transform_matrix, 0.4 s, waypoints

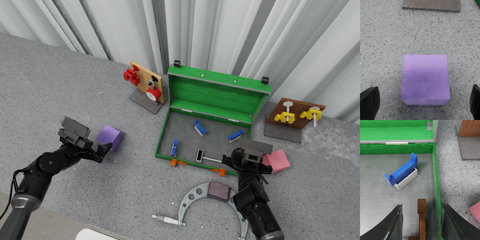R 449 -118 90, 73 4 -69, 5 -100 0, 37. L 349 356 103, 69 -14 -71, -20 -98 0, 91. Camera 156 12 807, 43 13 -89, 29 -96 0
right matrix: 0.685 0.052 0.726 0.449 0.035 -0.999 0.039 -0.118 0.727 -0.001 -0.686 0.090; gripper: 0.037
left matrix: 0.693 -0.199 0.693 0.349 -0.141 -0.980 -0.140 0.356 0.707 0.000 -0.707 0.103; gripper: 0.091

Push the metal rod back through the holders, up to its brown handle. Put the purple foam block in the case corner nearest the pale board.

right matrix: 0.687 0.054 0.725 0.468 0.037 -0.999 0.040 -0.116 0.726 0.000 -0.688 0.053; gripper: 0.036
left matrix: 0.694 -0.201 0.691 0.382 -0.141 -0.980 -0.143 0.348 0.706 0.001 -0.709 0.050; gripper: 0.092
